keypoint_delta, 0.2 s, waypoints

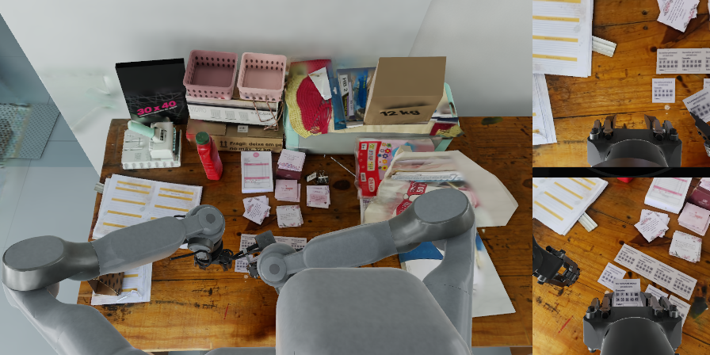R -3 1221 406, -15 94 31, 90 0 44, 49. L -134 1229 396, -1 100 0, 100 1 -6, 55. Camera 1297, 1 87 49, 100 -1 0

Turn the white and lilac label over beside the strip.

R491522520521499526519500487 L452477483497499499506500500
